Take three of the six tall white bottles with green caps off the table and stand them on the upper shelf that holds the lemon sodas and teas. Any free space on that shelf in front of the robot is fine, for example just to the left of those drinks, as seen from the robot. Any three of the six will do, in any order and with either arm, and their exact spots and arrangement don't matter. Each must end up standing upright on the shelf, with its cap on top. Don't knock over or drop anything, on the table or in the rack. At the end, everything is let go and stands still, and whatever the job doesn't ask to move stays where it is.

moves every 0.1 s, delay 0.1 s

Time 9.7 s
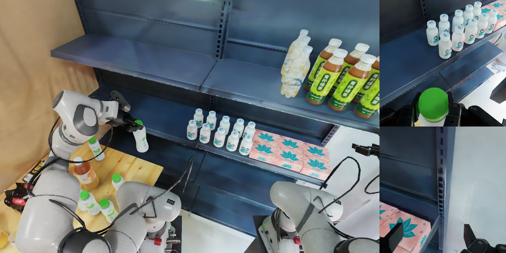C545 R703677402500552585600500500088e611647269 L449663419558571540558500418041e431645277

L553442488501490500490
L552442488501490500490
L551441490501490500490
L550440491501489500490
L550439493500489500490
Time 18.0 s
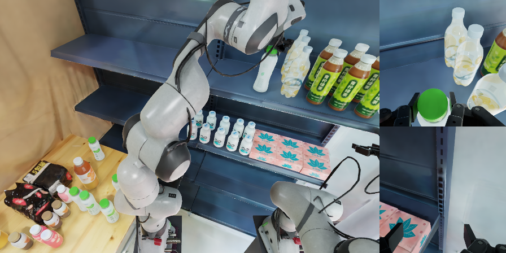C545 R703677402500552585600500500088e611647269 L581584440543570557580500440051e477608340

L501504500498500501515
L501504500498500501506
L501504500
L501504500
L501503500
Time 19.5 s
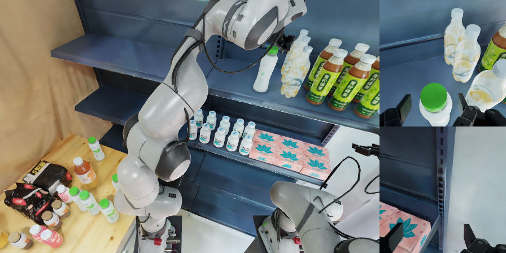C545 R703677402500552585600500500088e611647269 L578581436542571556580500440071e477608340

L474474466
L479481474
L488491485
L494498493
L497502497
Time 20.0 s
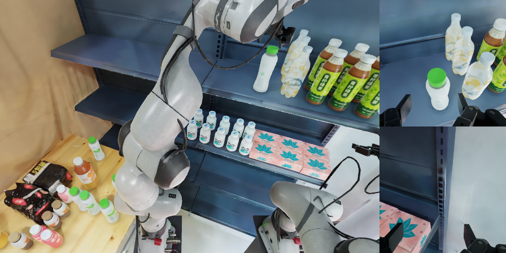C545 R703677402500552585600500500088e611647269 L571571426541571558581501441071e476608334

L498502498
L499502498
L499502498
L499503498
L499503498
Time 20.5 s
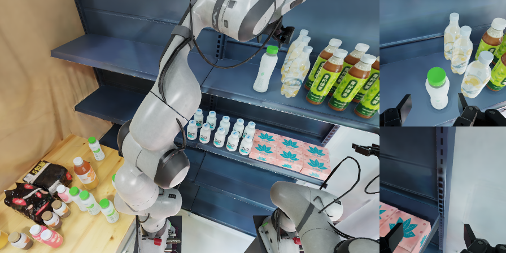C545 R703677402500552585600500500088e611647269 L570571425543571556580500439071e476608334

L499502499
hold
hold
hold
L501499502
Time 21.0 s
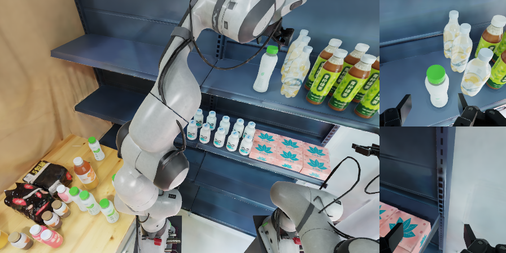C545 R703677402500552585600500500088e611647269 L570572425542571556580500439071e475608333

L501499502
L501499502
L501499502
hold
hold
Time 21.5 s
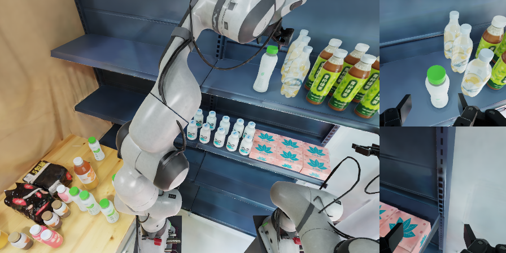C545 R703677402500552585600500500088e611647269 L570572425542571556580500440071e475608333

hold
L497500503e499500498
L488502510501498502500e498500497
L473505521503496504500e496500494
L455508534504494507500e494500491
L434511544505492511500e491500487
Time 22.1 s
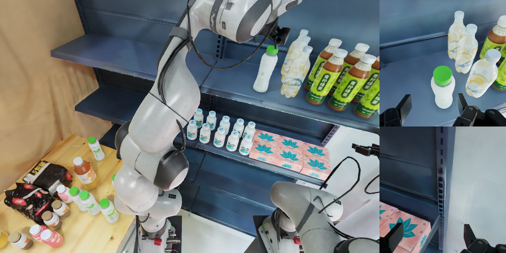C545 R703677402500552585600500500088e611647269 L564573430539571558581503442071e474608332

L413514550505490513500e489500484
L391517553505488516500e487501480
L369520552504486518500e485502475
L402517533503490514500e489502479
L390520526501490514500e488503475
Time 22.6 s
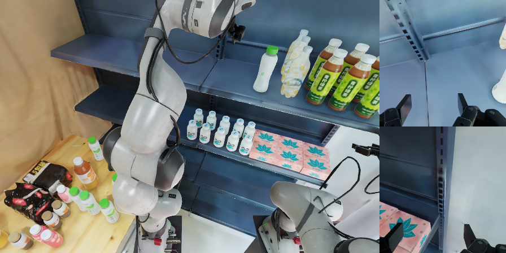C545 R703677402500552585600500500088e611647269 L525578451520573565587518454071e469608328

L371526518500489515500e486504470
L397522511500492513500e489504474
L374530504498491512500e486506470
L355540493495491512500e484508466
L388534491495493510500e488507472
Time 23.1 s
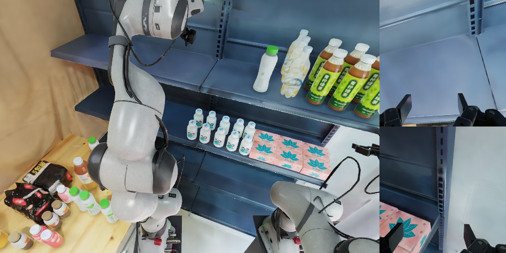C545 R703677402500552585600500500088e611647269 L479586456502576565589529464071e464609320

L371545479493494509500e485509468
L360559465492495508500e483512463
L395549469493497507500e487511469
L385564455492499504500e485514463
L384580441491501502500e484518459
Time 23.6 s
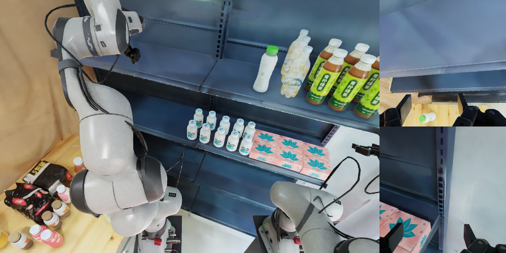C545 R703677402500552585600500500088e611647269 L427604446493582557590529468071e458613309

L415564453493501502500e488515468
L414580442492503499500e486519463
L421595433492506497500e485524459
L445574449494506499500e489519469
L450589441495508496500e488524464
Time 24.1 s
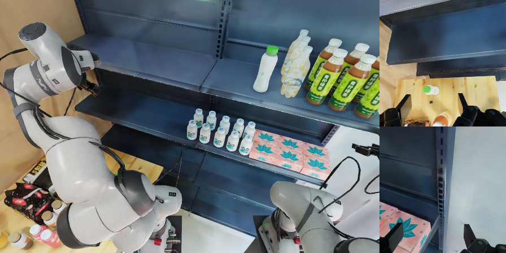C545 R703677402500552585600500500088e611647269 L393632426498588548591522464071e453618299

L462601437496511494500e488529460
L471619431497515491500e487535457
L485587451499512493500e490528466
L500587456502514492500e491532465
L514585461504515492500e492535465
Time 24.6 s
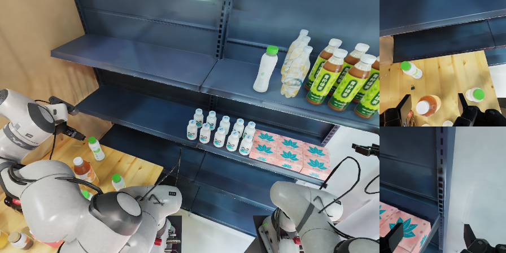C545 R703677402500552585600500500088e611647269 L379675401519588544587506451071e449628285

L524593461505518490500e493538465
L535593466508518489500e494541464
L543582474510518490500e495543465
L546566483512517491500e497542468
L544550489512515493500e499538473
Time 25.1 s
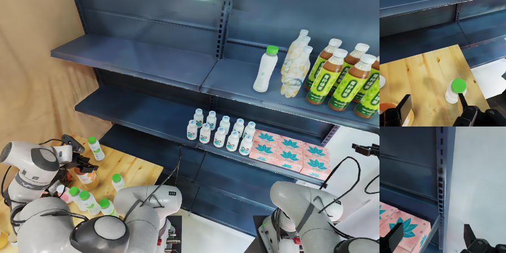C545 R703677402500552585600500500088e611647269 L391708390542580544575496434071e447638276

L536536493510512496500e500532478
L526525494508509498500e501526483
L513514495505506501500e502518488
L501506494502503502500e502511493
L492502494500501504500
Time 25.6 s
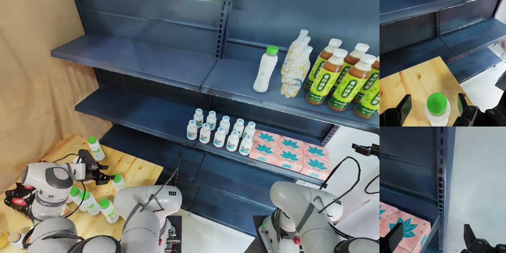C545 R703677402500552585600500500088e611647269 L407722389557568547565498424071e446648269

L488501493499500504500
L487501493498499505500
L487501492498499504500
L487501492498499504500
L488500493498499503500
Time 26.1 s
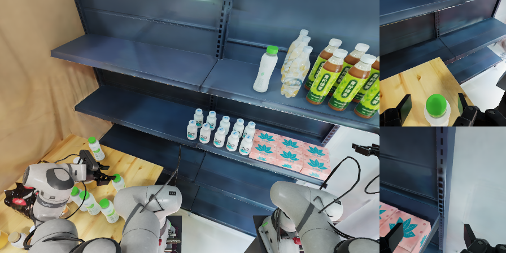C545 R703677402500552585600500500088e611647269 L407722389556569547564500424071e447649269

L491498495
L494497497
L497498499
L500498499
L501498500
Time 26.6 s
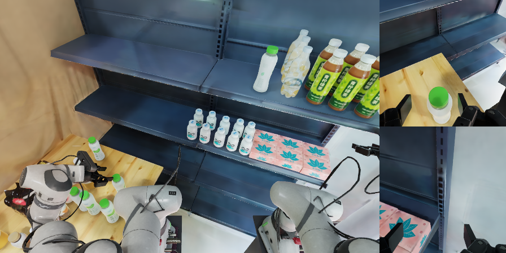C545 R703677402500552585600500500088e611647269 L404722388553570547565501424071e447649268

L502499500
L502499500
hold
L506510504
L510520508
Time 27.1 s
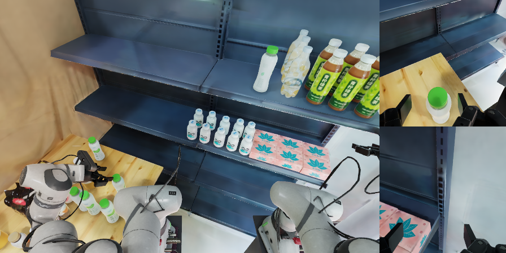C545 R703677402500552585600500500088e611647269 L404722387554570546565500424071e447649268

L515532512
L518543515
L516542514501499500495
L513538511501499500495
L508528507501499501495
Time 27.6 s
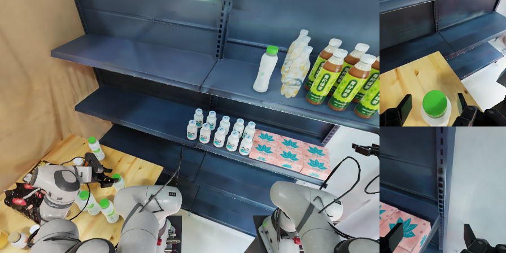C545 R703677402500552585600500500088e611647269 L410732391555570545564499423066e443650269

L503522504
L501516503
L500514502
L500512502
L500511501
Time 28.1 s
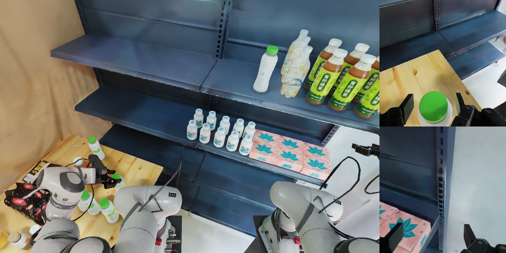C545 R703677402500552585600500500088e611647269 L410736392555570545565499424065e442650269

L500510501501500501495
L500510501501500501495
L500509501501500501460e499498501
L500509501502499501460e500499501
L500508501502500501460
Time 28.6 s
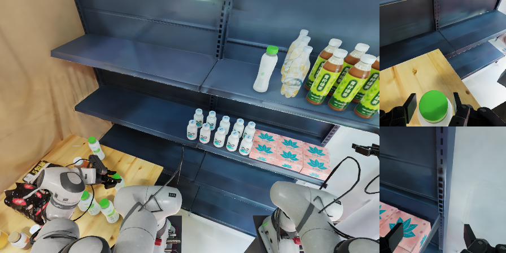C545 R703677402500552585600500500088e611647269 L410737392555571545565498424053e441650270

L501505501502500501460
L501504500501500501460
L501504500501500501460
L501504500500500501460
L501504500
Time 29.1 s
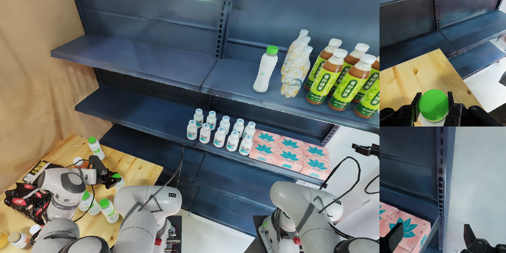C545 R703677402500552585600500500088e611647269 L410737392554570546565499424041e442649270

L501504499
L501504499
L501504499
L501496499
L501489499
L501472499
L501456499
L502439499
L502428498
L501434498501498497490
L501443499502498497490
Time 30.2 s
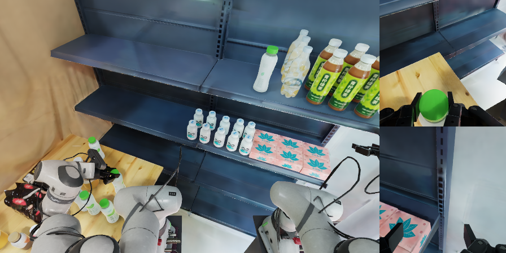C545 R703677402500552585600500500088e611647269 L410724393553573544563501423041e446648269

L502458499502498496490
L503469499502498496490
L504476499502498496490
L504478499502498496490
L504479499501498496490
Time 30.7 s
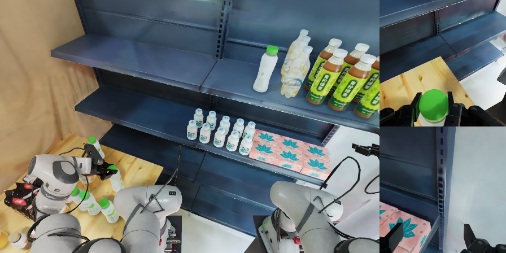C545 R703677402500552585600500500088e611647269 L409719393552573544564501423041e447648269

L504479499501498496490
L503482499501498497490
L501487499
L501493499
L501498500
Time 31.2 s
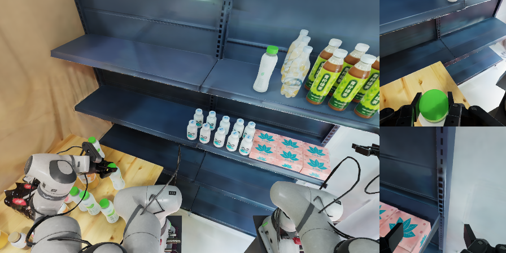C545 R703677402500552585600500500088e611647269 L410713392554570546565500424041e448650267

hold
L501502501
L500502501
L500502501
L500502501
L500502501
L500502501
L500502501
L500502501
L500502501
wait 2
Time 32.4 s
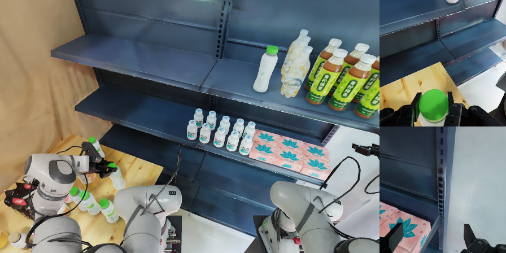C545 R703677402500552585600500500088e611647269 L411713392554570546565499424041e449651267

hold
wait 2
L499490500
L499480500
L499459500
L500441498
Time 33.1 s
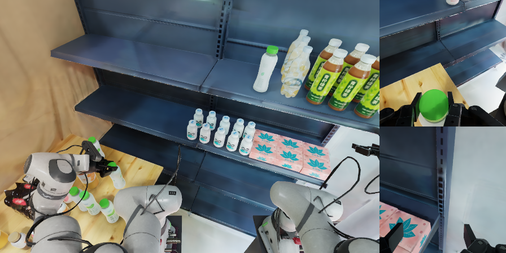C545 R703677402500552585600500500088e611647269 L411711393554570546565500424041e449650267

L506427497
L511420497
L523421499
L531424501500499500490
L542431503
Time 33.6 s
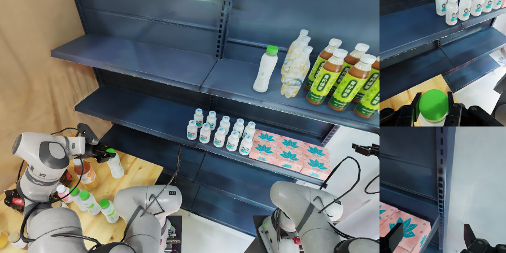C545 R703677402500552585600500500088e611647269 L415685395554571546565500424041e451649268

L549437505500498500490
L554441505500497499490
L556444506500496499490
L556445506500496499490
L556446506499496500490
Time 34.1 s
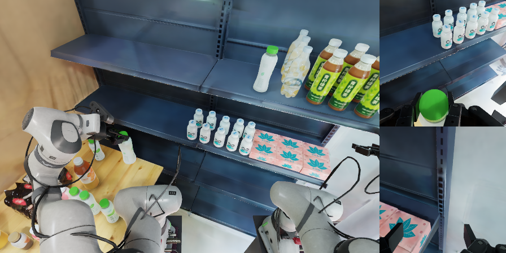C545 R703677402500552585600500500088e611647269 L437660400552570548567500426041e455649267

L555445507499496500490
L554444509499496500490
L553443510500496500490
L552443512500495500490
L551443515500495500490
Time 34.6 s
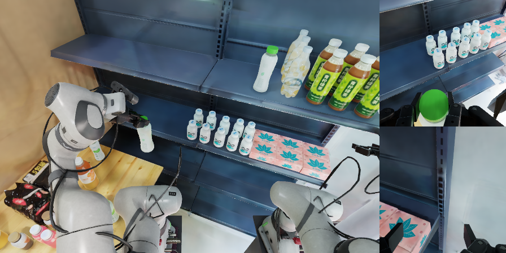C545 R703677402500552585600500500088e611647269 L458642403551571549569500428041e458648268

L550443518500494500490
L549442520499494500490
L549442522499494500490
L549441523499494500490
L549440524499495499490
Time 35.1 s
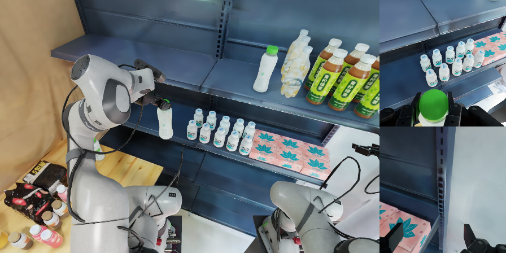C545 R703677402500552585600500500088e611647269 L481622406549570552572501431041e459641272

L549439525499495499490
L549438526499494499490
L549438527499494500490
L549437528500494500490
L549437529500495500490
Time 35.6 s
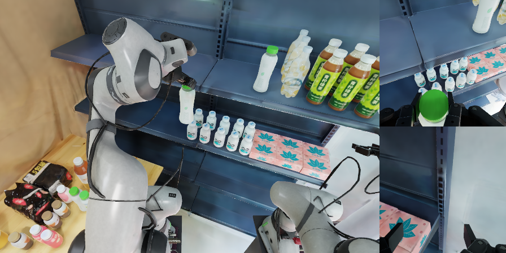C545 R703677402500552585600500500088e611647269 L505600410546571554575501434041e463629283

L548436529500495499490
L548437532499495499490
L548438534499494499490
L540451539499494500490
L532462543499494501490
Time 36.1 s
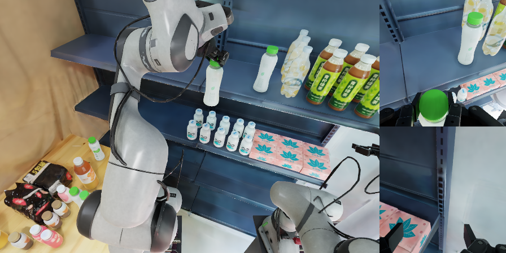C545 R703677402500552585600500500088e611647269 L527582414547569555576500435041e467619296

L524472546499494502490
L511479541499494502490
L509485543499494502490
L509490546500494502490
L513493551501494502490
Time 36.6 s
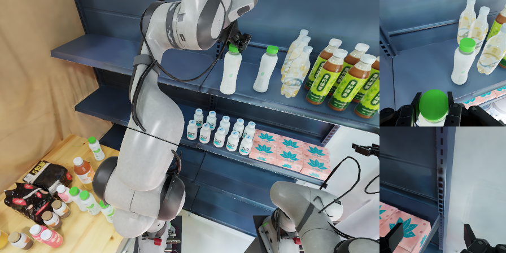C545 R703677402500552585600500500088e611647269 L543575424546571554577498436041e471612313

L509494547501494501490
L510494550502494501490
L510494552502495501490
L513494556503495501490
L514496556503495500490
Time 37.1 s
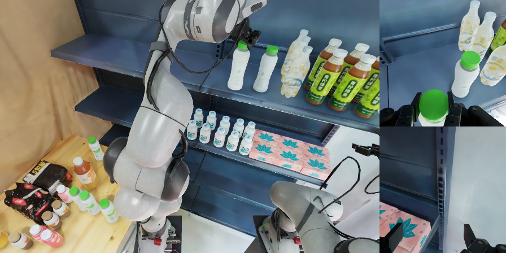C545 R703677402500552585600500500088e611647269 L553577435545572553577499436041e474609324

L511498554502495499490
L506497548502495499490
L497501539502495500490
L490504531503495500490
L486506525503495500490
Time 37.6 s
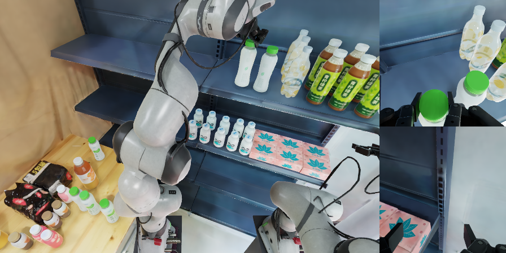C545 R703677402500552585600500500088e611647269 L561580444545572552577498436041e475608334

L484507522504495501490
L484509520504495501490
L483508518504495501490
L482508516503495501490
L482508515503496501490
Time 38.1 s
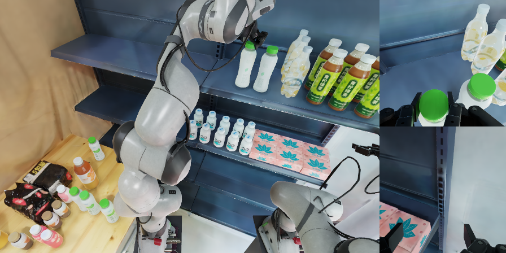C545 R703677402500552585600500500088e611647269 L562583446545572553578498437041e475608334

L481508515503496501490
L480507516504496501490
L480506516503496501490
L480506516503497501490
L480506516503497501490
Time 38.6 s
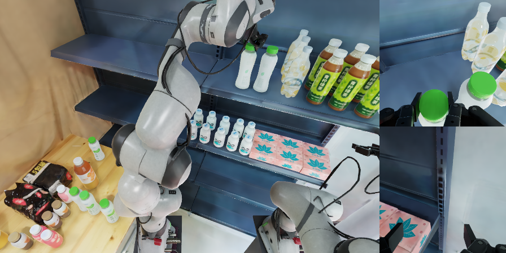C545 R703677402500552585600500500088e611647269 L562584446545571554578498438041e475608331

L481506517502497502490
L481506517502497502490
L481506517502498502490
L482506515502498502490
L486506511501499502490
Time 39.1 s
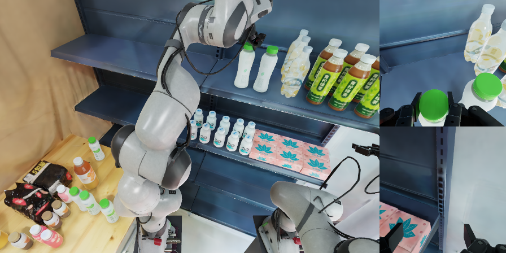C545 R703677402500552585600500500088e611647269 L560584448545570555579498439041e475608331

L492506505
L496506501
L499506499
L499506499
L498506500
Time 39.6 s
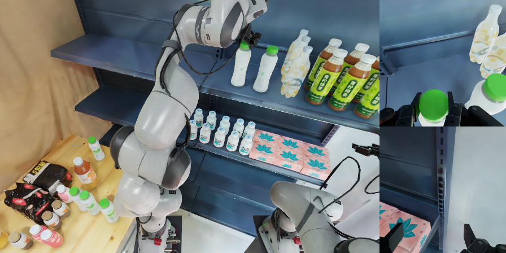C545 R703677402500552585600500500088e611647269 L557584450544569557580499439041e475608330

L498506500
L498506500
L498506500
L498506500
L498506500
L498506500
L498506500
L499506500499499502529
L499506500499499502529
L499506500499499502529
L499501500499499501523
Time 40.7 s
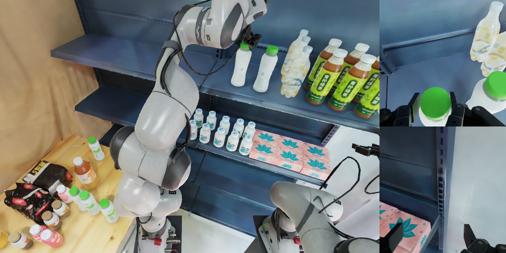C545 R703677402500552585600500500088e611647269 L557587450543571556580500439057e475608330

L501494498500500499514
L501491497501500499505
L502491497
L502492498
L502494500
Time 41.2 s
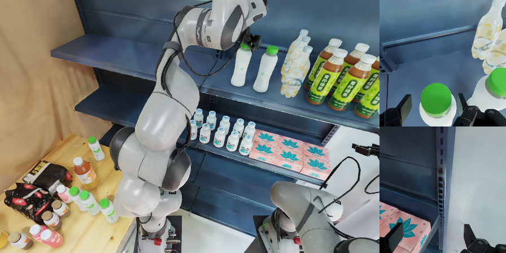C545 R703677402500552585600500500088e611647269 L557586450542571557580501440070e475608329

L501497501
L501499502
L501500502
L501500502
L498494497
